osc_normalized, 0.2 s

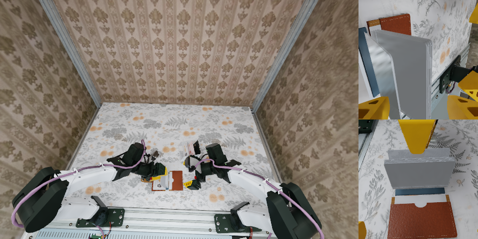R 178 -71 97, -1 86 -51, 100 1 0, 92. L 173 40 85, 0 -81 -58, 1 -58 81, 47. Camera -116 -40 837, 65 1 -76, 3 -100 1

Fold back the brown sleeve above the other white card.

[0.000, 0.002, 0.002, 0.000, 0.000, 0.000, -1.00, 0.002, -0.031, 0.008, 0.001, 0.000, 0.014, -0.03]
